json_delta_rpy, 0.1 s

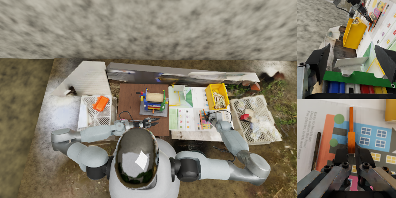R 380 -533 14, 50 8 -86, 17 -99 0, 10. L 277 -97 223, 26 -96 -13, -28 6 -96, 63. Camera 63 -34 1337, 33 1 -94, 3 -100 0

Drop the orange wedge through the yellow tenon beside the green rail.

{"right": {"position": {"x": 0.6, "y": 2.2, "z": 15.0}, "rotation": {"roll": -0.2, "pitch": -0.2, "yaw": 0.7}, "grip": 0.00}, "left": {"grip": 0.69}}
